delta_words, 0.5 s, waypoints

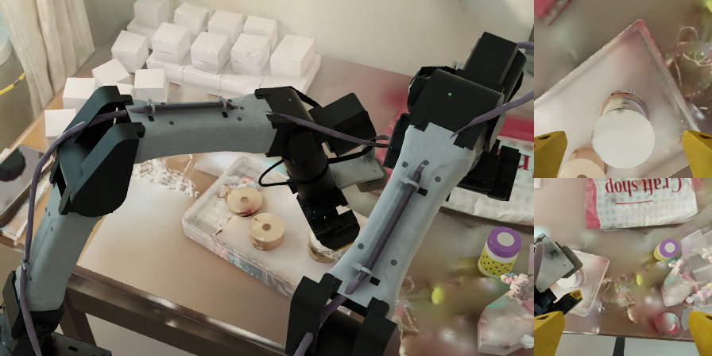R 225 736 629, 15 87 46, 94 2 -34, 94. L 95 939 710, 29 95 10, 34 0 -94, 86. Camera 1052, 0 77 64, 100 0 0

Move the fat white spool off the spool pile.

R right 0 L left 2 down 27 tipnear 1 ccw 1 tipleft 1
